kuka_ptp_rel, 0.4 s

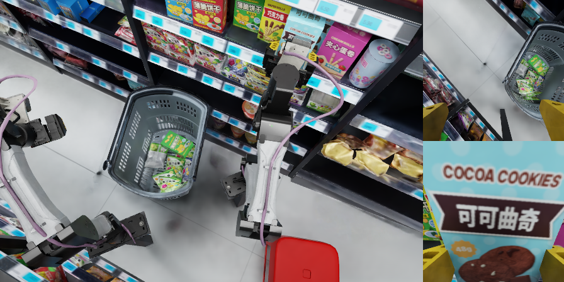R joints -32 36 56 -22 12 0, 192 -412 298, 72 -70 -2, -70 -72 0, 77. L joints 12 76 98 -82 5 11, 275 294 203, 51 2 -86, -1 -100 -2, 94. Camera -185 -23 865, 36 -15 -92, -39 -92 0

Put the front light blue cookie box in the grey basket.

R: PTP_REL {A1 24.15, A2 -4.31, A3 1.87, A4 -7.51, A5 11.36, A6 -1.14}
R: GRIP(71.0)
